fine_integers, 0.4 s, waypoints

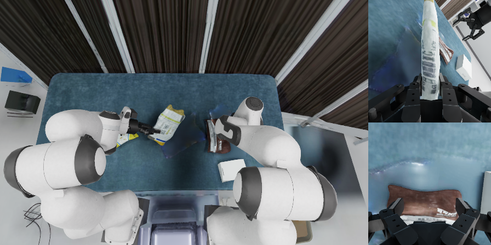R 441 -267 102, 0 1 -100, -98 -22 0, 85. L 399 135 128, 11 -86 -50, -55 -48 69, 24. Camera 46 -21 1168, 37 2 -93, 9 -100 2
44055,-26740,10184,-24444,19616,109,8493,39881,13547,12754,20622,-5511,4633,2383

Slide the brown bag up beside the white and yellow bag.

43687,-30114,4869,-24749,19335,14,8500,38507,14106,10918,20364,-1528,4539,2378
